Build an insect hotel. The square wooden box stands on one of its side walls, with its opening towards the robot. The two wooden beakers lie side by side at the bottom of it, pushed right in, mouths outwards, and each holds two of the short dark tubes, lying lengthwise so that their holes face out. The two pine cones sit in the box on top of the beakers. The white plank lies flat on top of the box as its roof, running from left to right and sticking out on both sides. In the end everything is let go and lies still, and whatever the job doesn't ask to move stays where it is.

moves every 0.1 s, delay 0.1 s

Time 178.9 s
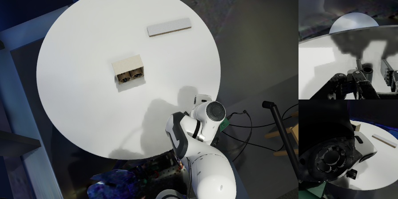C575 R549801307490599510424499435034e532659217

R503503503
R502503502
R502503501
R500502500
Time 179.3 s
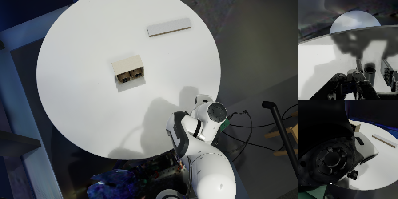C575 R549801308489599512424500435034e532659218

hold
hold
hold
hold
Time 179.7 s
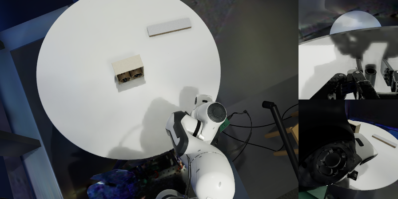C575 R549802308490599512424500435034e532659219

R500499500500501500466
R500499500500501500466
R500499500500501500467
R500499500500501500482
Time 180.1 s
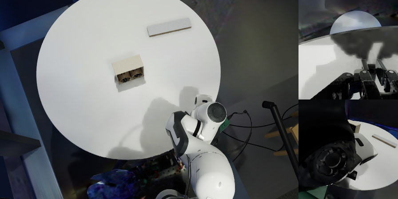C575 R549802308490599512424500435018e532659219

R500499500500501500483
R500499500500501500483
hold
hold
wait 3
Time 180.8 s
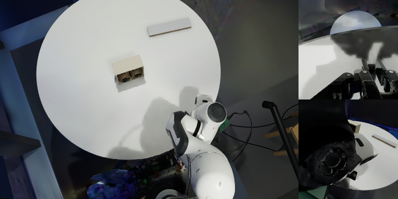C575 R549801308490599512423500436018e532659219

hold
R491484504501501500490
R482469507
R469469513502503501490
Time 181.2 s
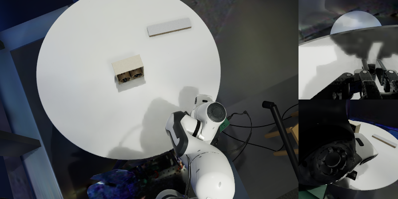C575 R549801308491599512423500437018e532659218

R458472515503504503490
R457481515503504503490
R456490513502504502490
R453495514502505502490
